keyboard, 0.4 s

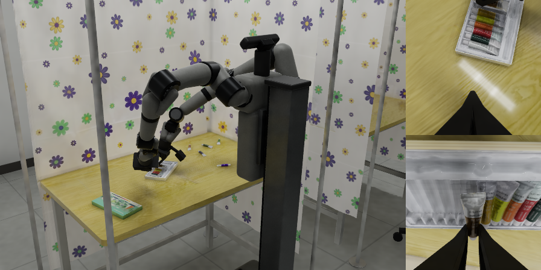R -210 788 1772, -35 93 9, -26 0 -97, 11. L -229 739 1605, 0 77 64, 100 0 0, 0. Camera 823, 0 34 94, 100 0 0

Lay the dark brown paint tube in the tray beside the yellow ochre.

R> f2 z15
